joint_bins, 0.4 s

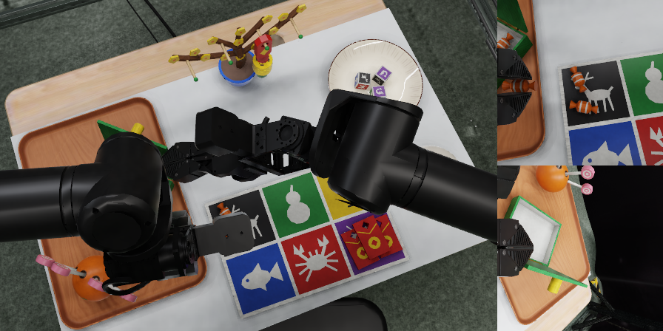R joints -41 -28 68 -108 -31 39 27, 354 165 135, 2 79 -62, 100 -2 0, 0. L joints -63 48 -91 -131 98 84 56, 259 146 67, 29 3 -96, -95 -14 -29, 17. Camera 150 39 877, 26 0 -96, -1 -100 0

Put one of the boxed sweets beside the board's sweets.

128 128 128 128 128 128 128 0 106 94 103 134 92 127 90 0
